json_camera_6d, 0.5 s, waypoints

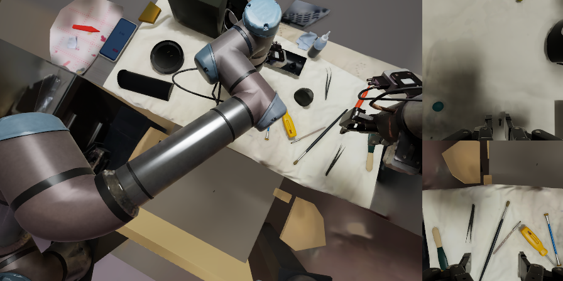R 348 -15 487, 8 12 99, -90 -42 12, 64. L 121 -209 712, 7 13 99, 43 -90 8, 18. Camera 1000, -7 -12 -99
{"right": {"position": [0.348, -0.015, 0.487], "rotation": [-0.428, 0.900, -0.076, -0.900, -0.418, 0.119], "gripper": 0.064}, "left": {"position": [0.121, -0.209, 0.712], "rotation": [-0.901, -0.419, 0.114, 0.429, -0.899, 0.085], "gripper": 0.018}}

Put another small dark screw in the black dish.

{"right": {"position": [0.348, -0.015, 0.487], "rotation": [-0.428, 0.900, -0.075, -0.900, -0.418, 0.118], "gripper": 0.064}, "left": {"position": [0.124, -0.210, 0.721], "rotation": [-0.900, -0.420, 0.115, 0.430, -0.899, 0.084], "gripper": 0.012}}
